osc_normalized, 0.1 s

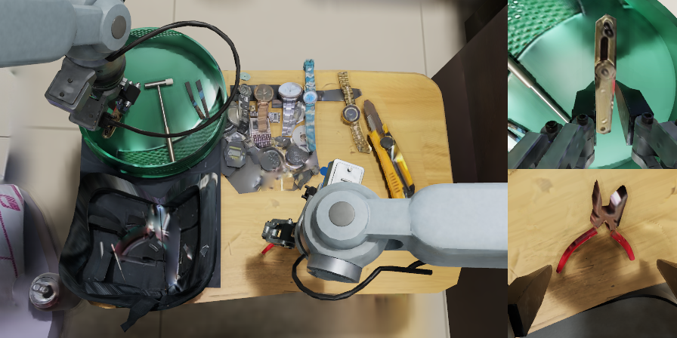R 231 -155 55, 0 0 -100, -32 -95 0, 89. L 463 144 55, -1 1 -100, 40 92 0, 16. Camera 153 1 914, 24 -10 -97, -1 -100 9

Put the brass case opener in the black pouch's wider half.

[0.000, 0.000, 0.000, 0.000, 0.000, 0.000, -0.78, -0.063, -0.018, 0.041, 0.010, -0.014, 0.069, 1.00]
